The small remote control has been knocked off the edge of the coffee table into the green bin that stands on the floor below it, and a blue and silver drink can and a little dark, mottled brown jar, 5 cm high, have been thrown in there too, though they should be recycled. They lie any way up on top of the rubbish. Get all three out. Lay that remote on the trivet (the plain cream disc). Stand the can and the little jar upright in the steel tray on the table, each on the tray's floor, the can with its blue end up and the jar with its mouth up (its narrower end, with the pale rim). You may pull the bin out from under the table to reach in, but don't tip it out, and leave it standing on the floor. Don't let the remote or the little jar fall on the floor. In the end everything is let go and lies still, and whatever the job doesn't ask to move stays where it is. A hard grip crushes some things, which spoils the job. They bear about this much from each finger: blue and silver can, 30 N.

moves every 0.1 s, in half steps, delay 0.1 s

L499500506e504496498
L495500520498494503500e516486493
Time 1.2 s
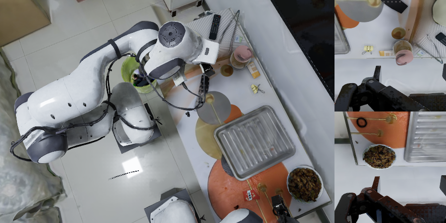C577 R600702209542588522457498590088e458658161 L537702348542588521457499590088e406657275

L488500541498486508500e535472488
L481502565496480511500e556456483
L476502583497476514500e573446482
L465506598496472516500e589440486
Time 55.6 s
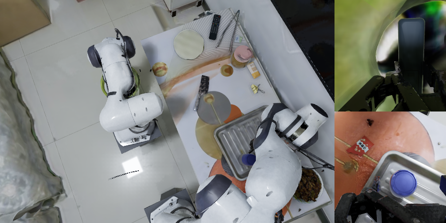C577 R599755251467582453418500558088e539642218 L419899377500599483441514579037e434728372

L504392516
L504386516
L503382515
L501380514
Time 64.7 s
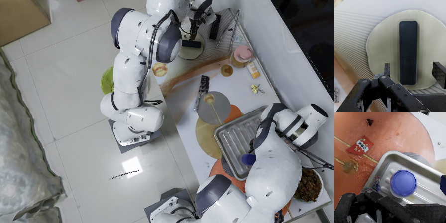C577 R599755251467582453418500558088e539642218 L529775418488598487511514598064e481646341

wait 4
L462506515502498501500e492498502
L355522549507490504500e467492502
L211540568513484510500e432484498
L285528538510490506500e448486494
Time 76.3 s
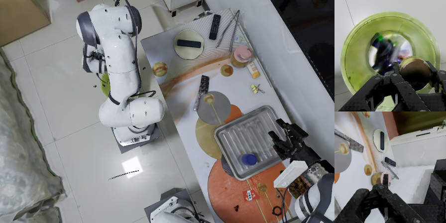C577 R592694282462546581505414551065e519633166 L407828390479598497483500599040e448665362

L491386511
L490388513
L490388513
L491390511
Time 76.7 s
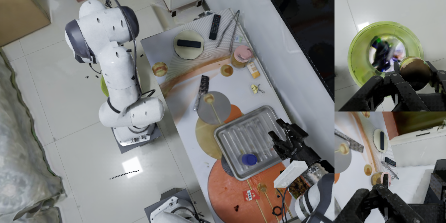C577 R592694282462546581505414551065e519633166 L405804393479598497483500599040e449647344

L491388511
L491388511
L496436507
L502482501
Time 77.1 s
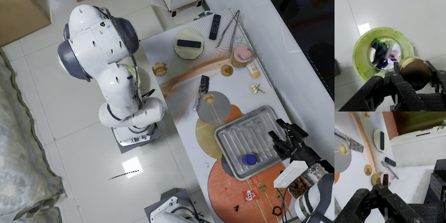C577 R592694282462546581505414551065e519633166 L403782396479598497483500599040e451637326

L504516500
L502508504
L501498503
hold
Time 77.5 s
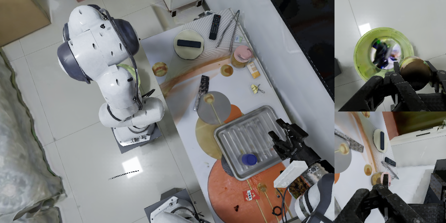C577 R592694282462546581505414551065e519633166 L403782396479598496483500599040e451636325

hold
hold
L504500500e500500500
L518502501498500496490e503500502
L538506501492498493490e509500505
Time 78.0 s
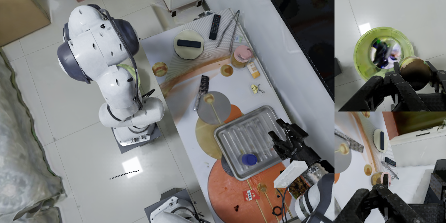C577 R592694282462546581505414551065e519633166 L404782396480598496483501599040e452636325

L564510502490496490490e513502510
L584510502486496488490e518502513
L605514498482496483490e522504515
L627512492480498479490e525504517
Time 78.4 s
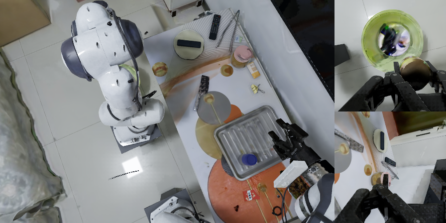C577 R592694282462546581505414551065e519633166 L418784395488598487481511598040e455636326

L649510486477498475490e530506517
L672506474474498473490e533504514
L690498461469500469490e537506516
L707488448467502465490e539506516
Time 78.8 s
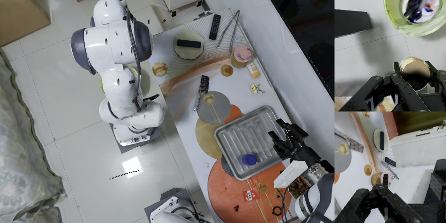C577 R592694282462546581505414551065e519633166 L447785391503596472483528594040e460637328

L722474433464504461490e542506510
L731460418463506460490e544506507
L733446403461508459490e545506505
L728430386459510458490e545506502
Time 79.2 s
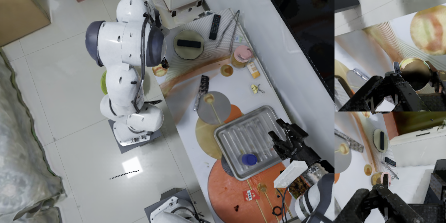C577 R592694282462546581505414551065e519633166 L500777373529578444502558582040e470638329

L719412374456512456490e545506498
L707396367456512456490e546508496
L688384363456514456490e545508494
L667376360455514458490e541506489
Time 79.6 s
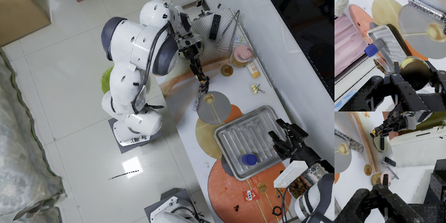C577 R592694282462546581505414551065e519633166 L546756345543543421531575558040e479639328

L641372366456514461490e539506488
L616372373459514463490e537506487
L594376383462514467490e532504484
L573384396464514470490e529504486
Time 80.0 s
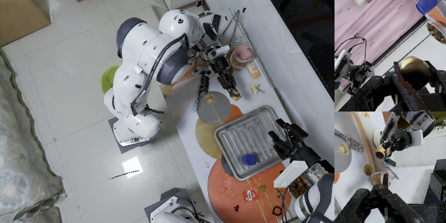C577 R592694282462546581505414551065e519633166 L571731319541507409557576531040e486639325

L554396413467512472490e527506490
L540412430472510477490e522506490
L528430447478508483490e518504489
L518454464484506488490e513504494
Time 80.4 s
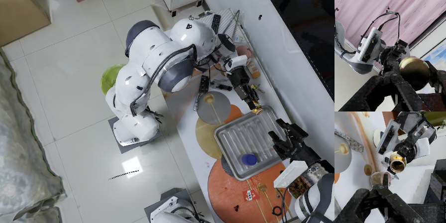C577 R592694282462546581505414551065e519633166 L584706298529475408575566506040e491640321

L508478482491502495490e508502498
L502496497e502502501
L499504502
hold
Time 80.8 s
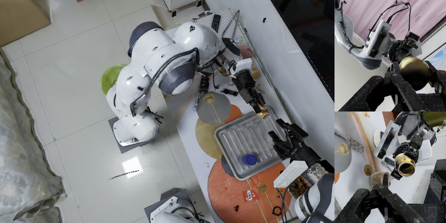C577 R592694282462546581505414551065e519633166 L586701294526468409578562501040e493640320

hold
hold
hold
hold
hold
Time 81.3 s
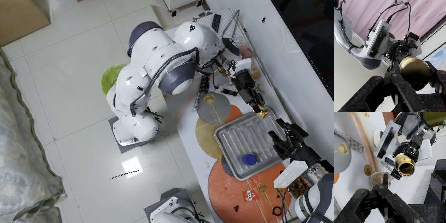C577 R592694282462546581505414551065e520633166 L586701294526468409578563501040e493640320

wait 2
R489512524
R479524545
R475532557
R483526546
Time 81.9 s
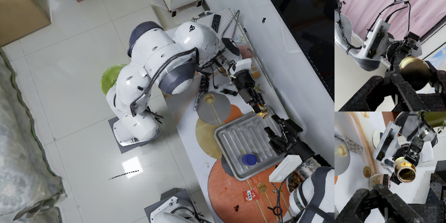C577 R589697288462546581505414551065e520632167 L586701294526469409578563501040e493640320

R488516533
R495510518
R495512518
R495510518
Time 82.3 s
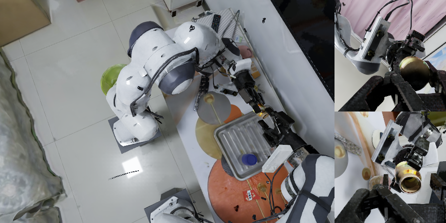C577 R586700294462546581505414551065e521632171 L586701294526469409578563501040e493640320

R494510519
R497510517
R498508512
R497506514
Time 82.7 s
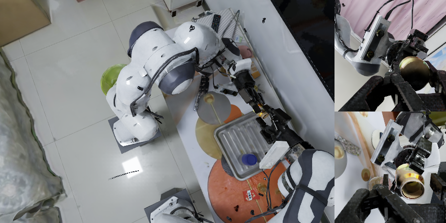C577 R585702297462546581505414551065e522632173 L586701294526469409578563501040e493640320

R496508516
R497508514
R500506509
R501502503
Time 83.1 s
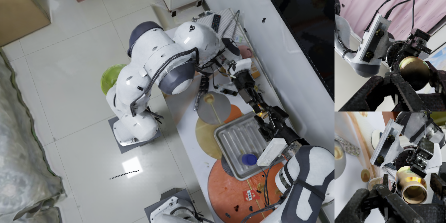C577 R584703299462546581505414551065e522632174 L586701294526469409578563501040e493640320

hold
hold
R502500501493506512500
R502500501488514525500
R502500501486516529500
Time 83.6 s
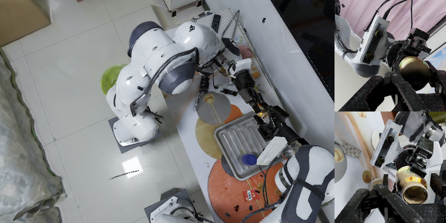C577 R584703299462546581512416553065e522632174 L586701294526469409578563501040e493640320

R500500500486516529500
R500500500486516529500
R499500502488516530500
R499500502492510518460
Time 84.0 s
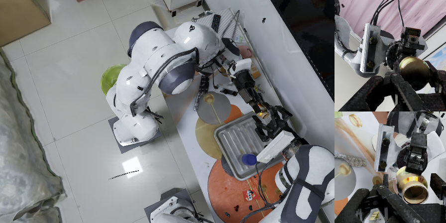C577 R584703299463546581537427558065e522631175 L586701294526469409578563501040e493640320

R500502500497502505460
R502502501500500500460
R503502499500500500460
R502502501500500500460
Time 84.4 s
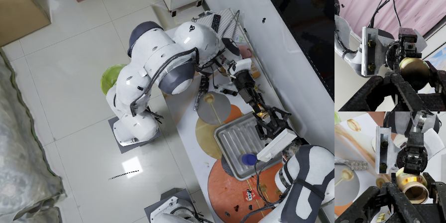C577 R584703299463545581542431558043e522631175 L586701294526469409578563501040e493640320

R502502501500500500460
R502502501500500500460
hold
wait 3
L500498500500502500526
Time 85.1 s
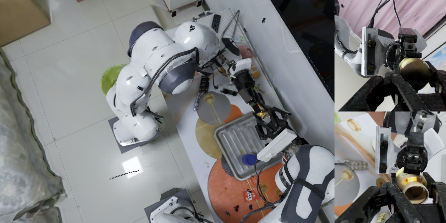C577 R584703300463545581542431558043e522631175 L586701294526469409578563501040e493640320

L500498500500502500526
L500498500500502500526
L502502501500498500517
R498494499 L502504501500498500508
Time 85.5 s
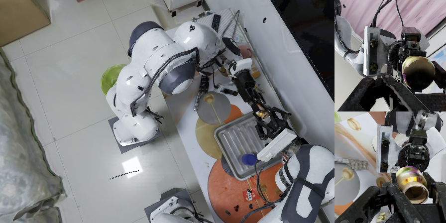C577 R584704300463546581542431559043e522631175 L586701294525468409578563500062e493640320

R498496499
hold
hold
hold
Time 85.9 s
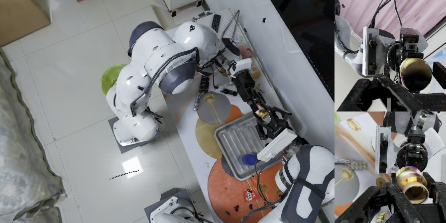C577 R584703300463545581542431558043e522631175 L586701294526468409578563500065e493640321

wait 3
L494508522
L488516546
L480520560
L479518557
R506506481495500497490 L482516552
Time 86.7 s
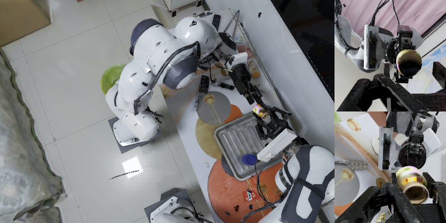C577 R584703300463545581542431558043e522631175 L584704303527468409578563501065e494643325

R516514461491500495490 L483518555
R513536461486500492490 L482520556
R503558474481500489490 L481518554
R498572487476500486490 L489508531
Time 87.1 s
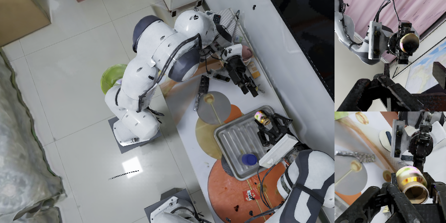C577 R586708293465553577539433564043e521632173 L580708314527468409578563501065e496646331

R502568488476502486490 L495500509
R504566481477500487490 L499498493
R503568483477500487490 L499498495
R502570485476500489490 L497500501
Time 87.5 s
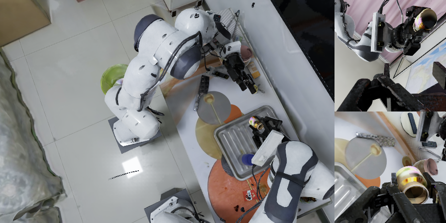C577 R586723290471569567533442574043e521631176 L580709317526468409578563500065e497647332

R503568486475502488490
R504568484475500488490
R503566483477500487490
R503568483476500489490
